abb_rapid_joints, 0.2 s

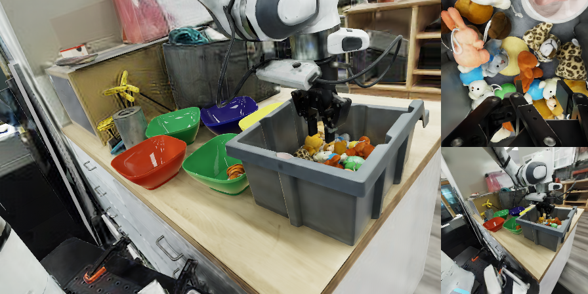R joints -13 20 -16 -117 8 138 -2, 523 -289 126, 0 0 -100, 55 83 0, 44. Camera -25 -411 434, 72 51 -47, 46 -86 -23
MoveAbsJ [-13.3,20.5,-16.2,-116.8,8.2,137.8,-2.4], vmax, fine, tool0;
g_MoveTo 43.5;

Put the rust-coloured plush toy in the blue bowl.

MoveAbsJ [-14.5,23.8,-15.0,-118.4,9.8,142.6,-5.9], vmax, fine, tool0;
g_MoveTo 43.9;
